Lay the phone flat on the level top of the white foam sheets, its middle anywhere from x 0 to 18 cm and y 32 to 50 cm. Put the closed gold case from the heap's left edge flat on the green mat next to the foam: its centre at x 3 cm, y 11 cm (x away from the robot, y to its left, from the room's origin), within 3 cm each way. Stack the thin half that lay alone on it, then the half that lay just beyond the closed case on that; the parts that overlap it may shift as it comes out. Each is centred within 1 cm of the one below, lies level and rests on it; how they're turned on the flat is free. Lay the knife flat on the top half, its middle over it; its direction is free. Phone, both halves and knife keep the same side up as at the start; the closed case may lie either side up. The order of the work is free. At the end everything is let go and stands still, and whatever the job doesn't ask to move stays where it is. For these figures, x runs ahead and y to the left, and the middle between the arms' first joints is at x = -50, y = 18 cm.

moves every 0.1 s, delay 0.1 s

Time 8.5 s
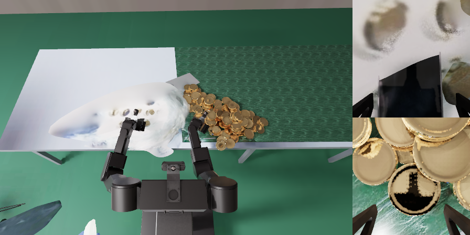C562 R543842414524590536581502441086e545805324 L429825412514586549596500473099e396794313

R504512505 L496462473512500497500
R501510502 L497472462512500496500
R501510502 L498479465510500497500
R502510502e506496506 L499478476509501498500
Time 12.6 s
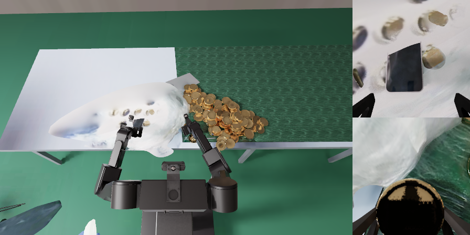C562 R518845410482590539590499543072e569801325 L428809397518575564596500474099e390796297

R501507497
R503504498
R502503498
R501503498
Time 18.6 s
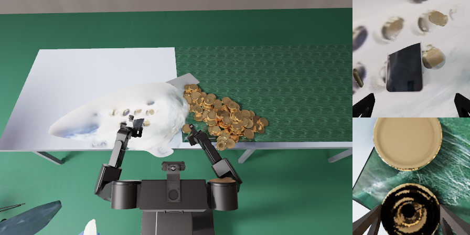C562 R528848393478590537586500551072e583803310 L428809397518575564596500474099e390796297

R501470499
R491457514
R480451531503499502490
R468459548504500503490
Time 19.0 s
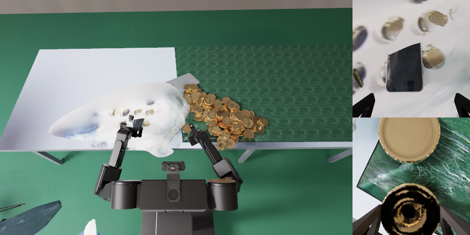C562 R529842392481593533586499551072e583802312 L428809397518575564596500474099e390796297

R457472554504499504490
R465501538
R479518524
R491521512
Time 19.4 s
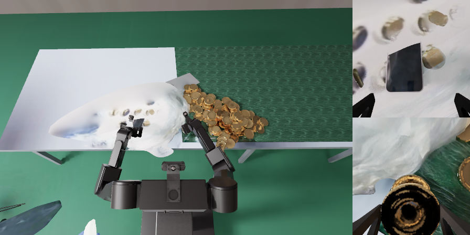C562 R517834409478590538586499551072e574798326 L428809397518575564596500474099e390796297

R492518506
R495506504
R498500504
R498495504
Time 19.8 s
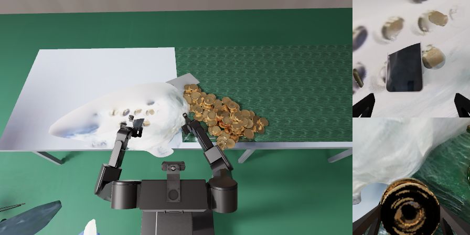C562 R517842410479591536586500551072e572798328 L428809397518575564596500474099e390796297

R498495504
R496494504
R497494504
R497494504
R497494504
R496494504
R498495503
R499498501
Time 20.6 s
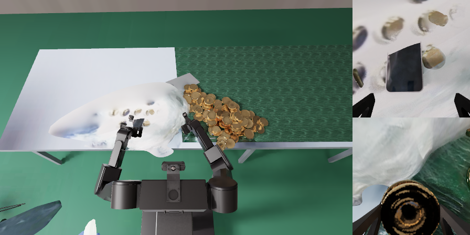C562 R517841411479591536586500552072e572798328 L428809397518575564596500474099e390796297

hold
hold
R499500500500500500527
R499500500500500500527
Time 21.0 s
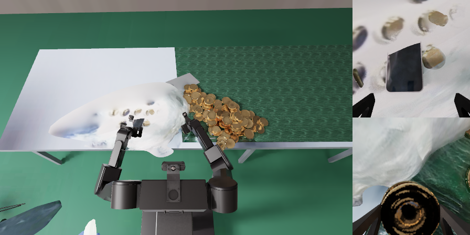C562 R517841411479591536586500552072e572798329 L428809397518575564596500474099e390796297

R499500500500500500524
R499500500500500500506
hold
hold
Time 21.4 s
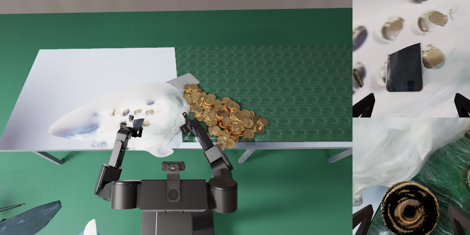C562 R517841411479591536586500552096e572798329 L428809397518575564596500474099e390796297

hold
R500485500
R501471501
R505467509503510501500
R511470516504520500500
R512485514502525499500
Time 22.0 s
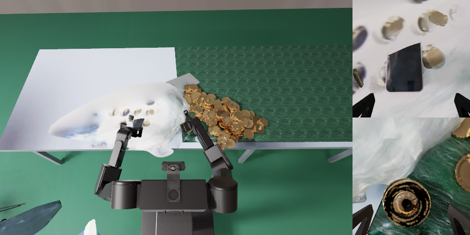C562 R520834413484592537591499542096e571797329 L428809397518575564596500474099e390796297

R506492512502527499500
R508496512501528499500
R512500513500528499500
R516501515499529499500
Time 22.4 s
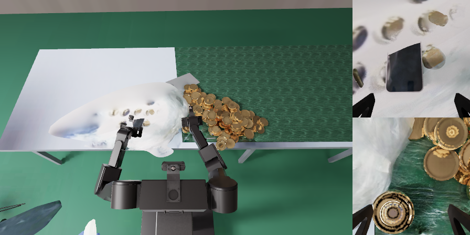C562 R526831418503590543600495503096e562798331 L428809397518575564596500474099e390796297

R516502514498529499500
R514504513498529498500
R513507513498529498500e474481524
R511516513498517499500e484482520
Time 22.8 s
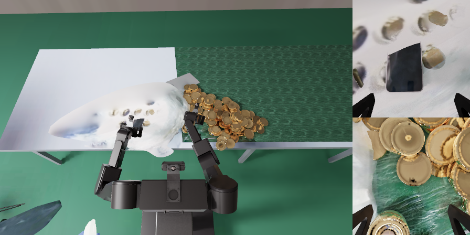C562 R533831423523590537591493460096e552795337 L428809397518575564596500474099e390796297

R512522514498505499500
R512518505497502499500
R506512498496502500500
hold
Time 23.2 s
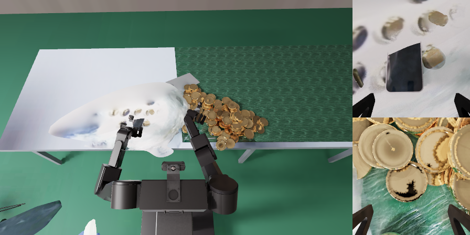C562 R537836427528590533587491451096e549791342 L428809397518575564596500474099e390796297

R498498501
R498498501
hold
hold
hold
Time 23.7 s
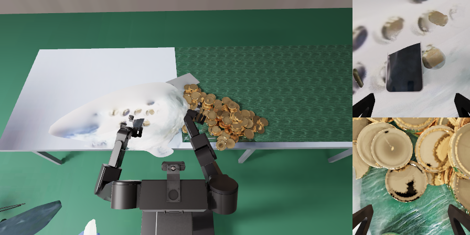C562 R536836428528590533587491451096e548790343 L428809397518575564596500474099e390796297

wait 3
R503511508
R505522516501499500500
R507527514
R508528508497500499500
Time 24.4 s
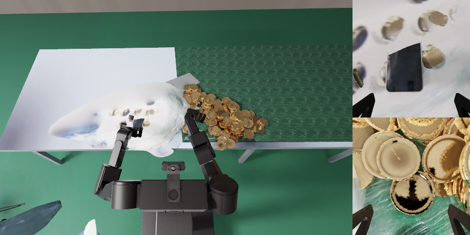C562 R537840433527589537588494452096e546787346 L428809397518575564596500474099e390796297

R507524503497500499500
R505520500496501500500
R503513499
R502506497
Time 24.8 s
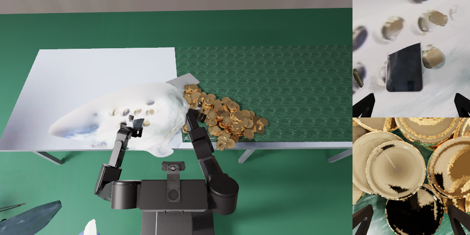C562 R539847436527590535587492452096e544781351 L428809397518575564596500474099e390796297

R501503497
R501504497
R501503499
R501503498
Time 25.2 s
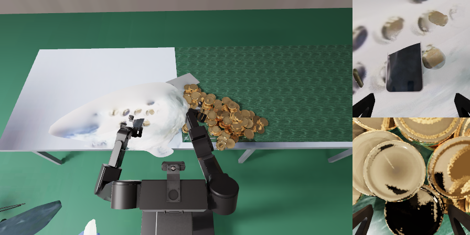C562 R539847436527590534587492452096e544779352 L428809397518575564596500474099e390796297

R501504497
hold
hold
R500500500500500500460
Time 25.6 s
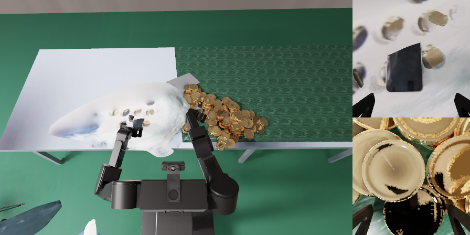C562 R539847436527590534587492452096e544779352 L428809397518575564596500474099e390796297

R501500500500500500460
R501500500501500500460
R501500500501500500460
R501501499500500500460
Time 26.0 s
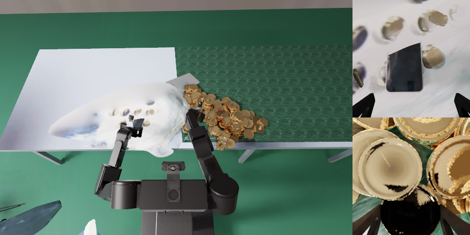C562 R539847436527590534587492452072e544779352 L428809397518575564596500474099e390796297

R501501499500500499460
R499501491
R496500483
R494494483502494500490
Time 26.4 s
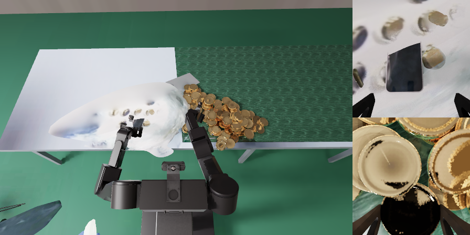C562 R537847434527591533587492452072e544782349 L428809397518575564596500474099e390796297

R498487486502490501490
R503473494504481500490
R503459502505474501490
R502454503507472501490
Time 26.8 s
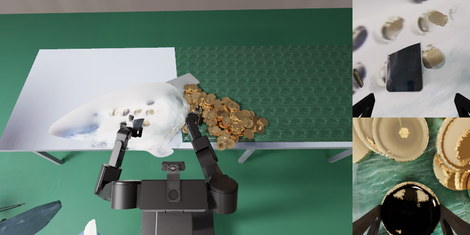C562 R534844427516592535596494471072e552793339 L428809397518575564596500474099e390796297

R498460497506472502490
R489473486504471501490
R485484478503471501490
R481490474503472502490
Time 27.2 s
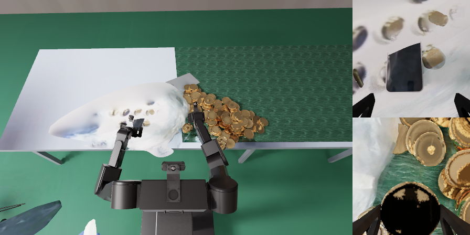C562 R531832424496591542599498513072e567795334 L428809397518575564596500474099e390796297

R482492473503472501490
R480499476502477501490e521497493
R482507480502483500490e514497496
R485515487501491498490
